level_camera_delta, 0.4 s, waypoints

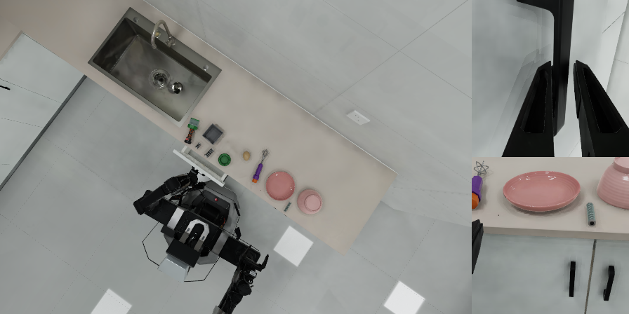R 120 1307 -413, 48 -2 88, 88 3 -48, 93. L -255 1612 6, 33 83 46, -47 56 -68, 11. Camera 1478, 0 100 6, 100 0 0

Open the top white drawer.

L498499496500500501511
